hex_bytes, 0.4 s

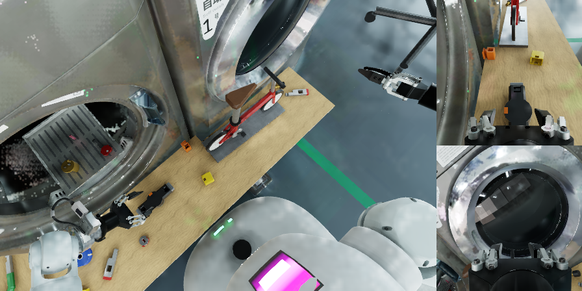R 357 531 361, -72 28 64, 66 56 50, 49. L -238 871 89, 52 71 48, 68 1 -74, 68. Camera 1180, 0 95 31, 100 0 0

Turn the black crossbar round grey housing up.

6296E39DA87971891581A800800800800800800515
